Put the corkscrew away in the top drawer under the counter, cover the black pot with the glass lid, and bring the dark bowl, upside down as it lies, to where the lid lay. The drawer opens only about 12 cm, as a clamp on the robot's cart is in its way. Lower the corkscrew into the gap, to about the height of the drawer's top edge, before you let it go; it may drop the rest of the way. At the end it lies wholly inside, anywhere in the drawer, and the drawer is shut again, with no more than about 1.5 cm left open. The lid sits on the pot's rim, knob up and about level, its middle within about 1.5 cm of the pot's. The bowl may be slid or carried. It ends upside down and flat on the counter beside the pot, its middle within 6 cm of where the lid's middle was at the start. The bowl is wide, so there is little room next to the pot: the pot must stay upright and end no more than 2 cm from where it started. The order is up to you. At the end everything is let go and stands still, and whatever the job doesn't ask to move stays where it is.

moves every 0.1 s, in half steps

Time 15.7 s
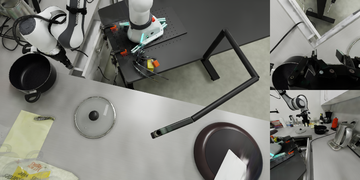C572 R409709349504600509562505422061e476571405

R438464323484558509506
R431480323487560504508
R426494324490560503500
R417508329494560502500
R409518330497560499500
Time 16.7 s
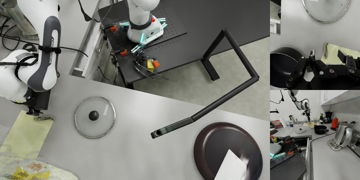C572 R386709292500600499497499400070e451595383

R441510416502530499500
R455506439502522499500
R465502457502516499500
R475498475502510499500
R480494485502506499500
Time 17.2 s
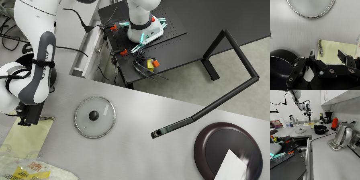C572 R381711282500600499485499401070e448605375

R485492494
R489490497
R492490501
R494492500
R496492499
R496492499
R496492499
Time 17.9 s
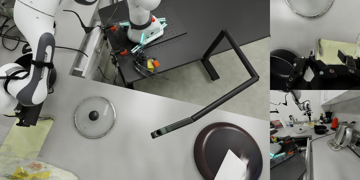C572 R380711282500600499484499401070e448606375

R496492499
R496494499
R496496499
hold
hold
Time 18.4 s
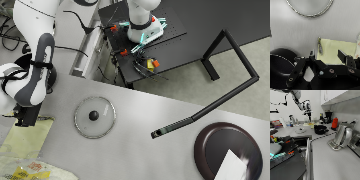C572 R379710282500600500484500401070e448607374

hold
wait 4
R497520503499494504500
R489540506501488508500
R476584510500474519482
R465622514500464527482
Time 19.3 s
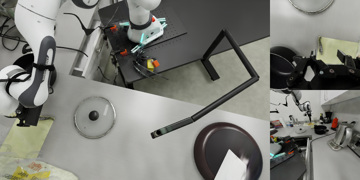C572 R376716282495600501489501401061e447609373

R465640516500462527479
R471644514499466523490
R477622507499474515493
R482600502497482509500
R484576497498488507500
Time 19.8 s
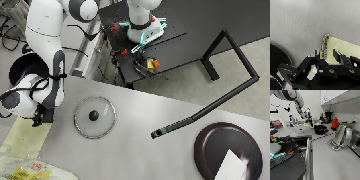C572 R372741286485599501503502400045e444620370

R482560491497490505500
R483546487497492505500
R485540486495492504500
R487530487495494504500
R488522489495494504500
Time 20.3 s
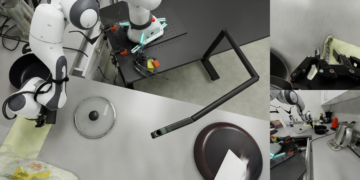C572 R370749285484599501504502400045e443626368

R491512490497494503500
R492506490497494503500
R493502492497494503500
R496500493497494503500
R496500495497494503500
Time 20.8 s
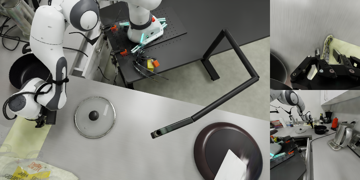C572 R370750285484599501504501400045e442628368

R496502495499494503500
R496502495499494503500
R496502495499494503500
R497502497499494503500
R497502497499494503500
R497502497499494503500
R497502497
R499500496
R499500496
R499500496
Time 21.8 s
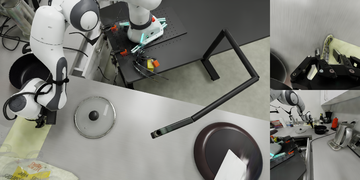C572 R370750285484599501505502400045e442628367

R497500497496496501460
R497500497496496501460
R497502499498498501460
R499502498498498501468
R499502498498498501478
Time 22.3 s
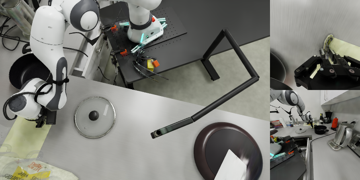C572 R369750284483599500506501400020e442628367

R499502498498498501479
R499502498498498501479
hold
hold
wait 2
R505490503
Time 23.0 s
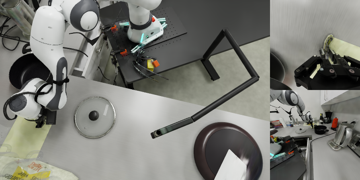C572 R369750284483598499507501400020e443627367

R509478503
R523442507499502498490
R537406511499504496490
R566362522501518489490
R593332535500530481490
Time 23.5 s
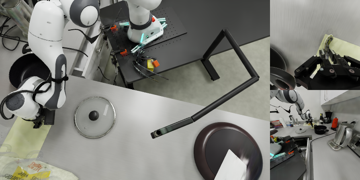C572 R371741282483598498504498400020e444621369

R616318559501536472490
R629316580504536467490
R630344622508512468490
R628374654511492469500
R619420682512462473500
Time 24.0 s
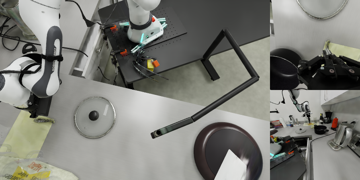C572 R386713293498600500497500400000e451597381

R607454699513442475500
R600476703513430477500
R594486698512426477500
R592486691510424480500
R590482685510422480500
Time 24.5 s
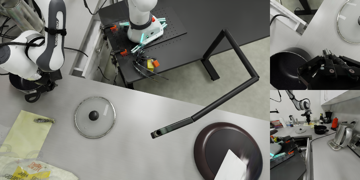C572 R397712325508599508541504409000e458583396

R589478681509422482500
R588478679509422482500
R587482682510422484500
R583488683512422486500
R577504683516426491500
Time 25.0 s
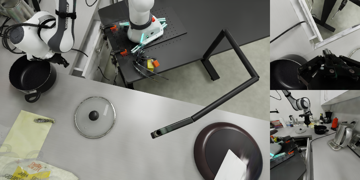C572 R407713356513597520581501441000e468574404

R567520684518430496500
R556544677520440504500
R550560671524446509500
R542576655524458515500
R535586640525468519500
